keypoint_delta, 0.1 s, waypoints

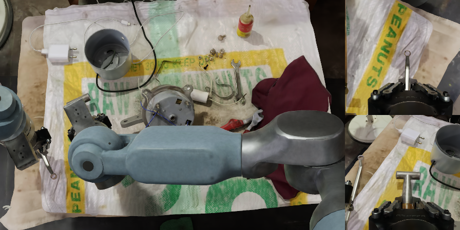R -202 1005 305, -24 86 45, 88 0 47, 22. L -306 1030 228, 1 100 -3, -88 0 -48, 10. Camera 1045, 0 95 30, 100 0 0

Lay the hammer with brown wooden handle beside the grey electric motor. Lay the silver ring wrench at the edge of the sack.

R496520501520500509481500489 L499500500510500504493500495
